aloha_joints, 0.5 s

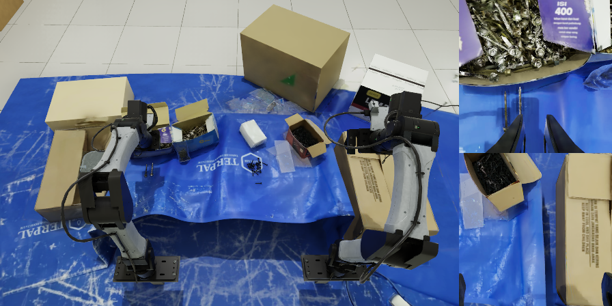R joints -14 78 99 -83 -6 -11, 282 -360 304, 48 0 -88, -2 -100 -1, 98. L joints 2 98 80 -49 -2 -2, 403 327 132, 39 4 -92, 7 -100 -2, 16. Camera -185 32 988, 54 0 -84, 0 -100 -1
[0.034, 1.711, 1.395, -0.852, -0.030, -0.030, 0.16, -0.238, 1.358, 1.731, -1.450, -0.111, -0.187, 1.00]

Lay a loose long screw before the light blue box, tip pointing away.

[-0.133, 2.145, 2.029, -0.995, 0.098, 0.198, 0.17, -0.238, 1.358, 1.731, -1.450, -0.111, -0.187, 1.00]
